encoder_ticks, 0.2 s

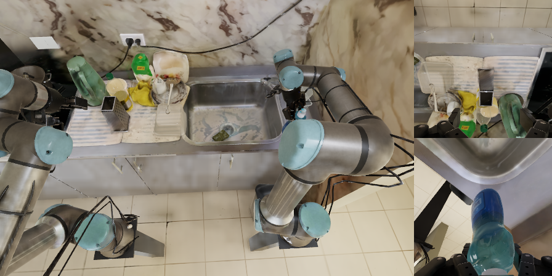R joints 80 -79 99 -87 -117 133, 443 -448 420, -41 -38 -82, 68 -73 0, 61. L joints 72 -126 111 -103 -82 -16, 378 443 650, 48 0 -88, 0 100 0, 88. Camera -122 -4 1257, 50 -2 -86, -5 -100 -1
2958,1146,3177,1055,721,3557,61,2871,618,3312,876,1115,1868,88

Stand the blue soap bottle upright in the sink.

3028,1272,3103,931,701,3424,22,2871,618,3312,876,1115,1868,88
